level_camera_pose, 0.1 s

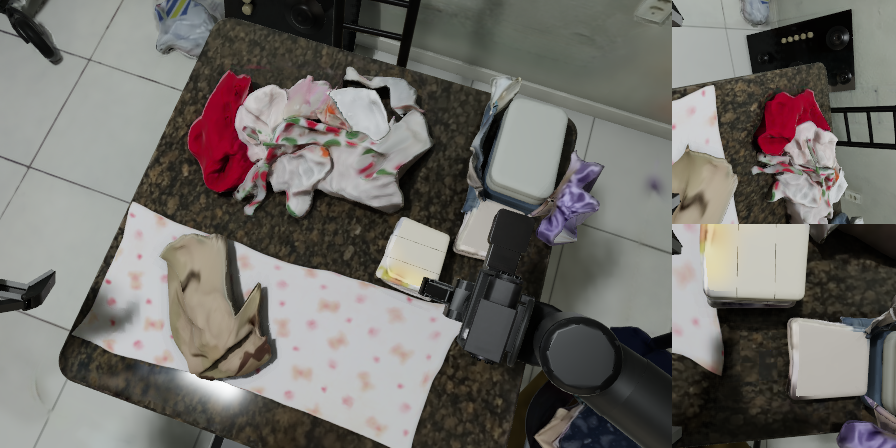R 198 816 128, 9 97 24, 95 0 -33, 107. L -424 736 186, 46 60 65, 82 -2 -57, 107. Camera 959, 0 96 29, 100 0 0
R549704282509597524595500467107 L394684296546560565582498443107

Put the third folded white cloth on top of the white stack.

R554702278509597525594500467107
